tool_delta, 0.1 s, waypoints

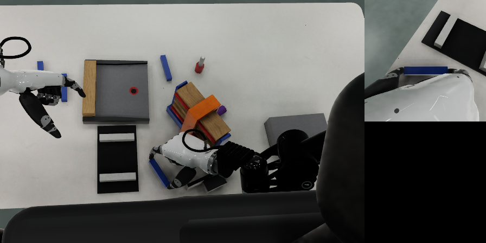R 75 860 243, -53 78 -34, -57 -3 82, 73, tips -35 96 226, -26 185 201, -40 120 159, -60 125 150, -80 130 142. L -125 702 306, 71 57 -41, 32 25 91, 93, tips 34 83 226, 22 197 199, 41 123 159, 61 128 151, 82 134 144. Camera 879, 13 91 40, 99 -14 0

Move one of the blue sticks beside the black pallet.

R496499504499501501515t500500500i500500500
